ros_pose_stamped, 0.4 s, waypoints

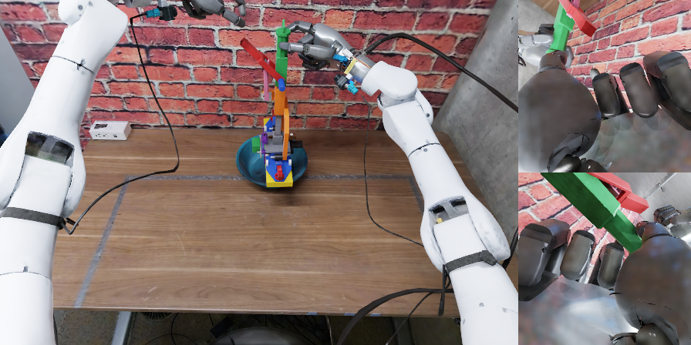R 778 -32 524, -2 100 -1, -100 -2 3, 23, tips -19 -139 246, -16 -172 247, -3 -137 150, 18 -140 143, 34 -151 127. L 774 66 580, 4 -66 -75, 100 4 2, 41, tips -48 141 239, -47 190 238, -19 146 142, 0 150 131, 19 159 122. Camera 41 8 890, 66 1 -75, 2 -100 0
right_pose: {position: {x: 0.7781, y: -0.0315, z: 0.5239}, orientation: {x: -0.502, y: 0.505, z: 0.508, w: 0.485}}
right_gripper: {position: 0.0234}
right_thumb: {thumb_x: -0.0187, thumb_y: -0.1394, thumb_z: 0.2461}
right_index: {index_x: -0.0165, index_y: -0.1719, index_z: 0.2469}
right_middle: {middle_x: -0.0033, middle_y: -0.1371, middle_z: 0.1501}
right_ring: {ring_x: 0.0182, ring_y: -0.1403, ring_z: 0.1428}
right_little: {little_x: 0.0343, little_y: -0.1514, little_z: 0.1266}
left_pose: {position: {x: 0.7739, y: 0.0663, z: 0.5796}, orientation: {x: 0.652, y: 0.671, z: -0.239, w: 0.261}}
left_gripper: {position: 0.0408}
left_thumb: {thumb_x: -0.0483, thumb_y: 0.1408, thumb_z: 0.2388}
left_index: {index_x: -0.0471, index_y: 0.1896, index_z: 0.2383}
left_middle: {middle_x: -0.0191, middle_y: 0.1458, middle_z: 0.1419}
left_ring: {ring_x: 0.0000, ring_y: 0.1501, ring_z: 0.1313}
left_little: {little_x: 0.0189, little_y: 0.1588, little_z: 0.1221}

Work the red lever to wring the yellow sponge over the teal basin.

right_pose: {position: {x: 0.7757, y: -0.0297, z: 0.5431}, orientation: {x: -0.504, y: 0.493, z: 0.505, w: 0.498}}
right_gripper: {position: 0.0000}
right_index: {index_x: -0.0164, index_y: -0.1716, index_z: 0.2468}
right_middle: {middle_x: -0.0034, middle_y: -0.1372, middle_z: 0.1500}
left_pose: {position: {x: 0.7738, y: 0.0662, z: 0.5798}, orientation: {x: 0.652, y: 0.671, z: -0.239, w: 0.260}}
left_gripper: {position: 0.0435}
left_thumb: {thumb_x: -0.0479, thumb_y: 0.1416, thumb_z: 0.2386}
